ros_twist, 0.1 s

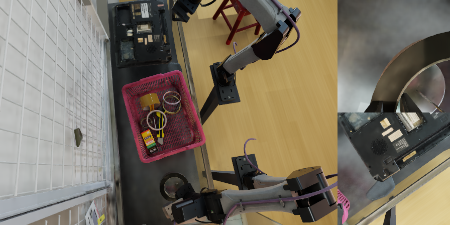R 193 -426 310, 39 -28 -88, -59 -81 -1, 90. L 301 241 65, 40 -7 -91, 33 -92 21, 12. Camera 324 130 928, -4 -27 -96, -99 16 0

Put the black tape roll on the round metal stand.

right_twist: {linear: {x: 0.000, y: 0.000, z: 0.000}, angular: {x: 0.00, y: 0.00, z: 0.00}}
right_gripper: {position: 0.090}
left_twist: {linear: {x: 0.000, y: 0.004, z: 0.003}, angular: {x: 0.00, y: 0.00, z: 0.00}}
left_gripper: {position: 0.000}
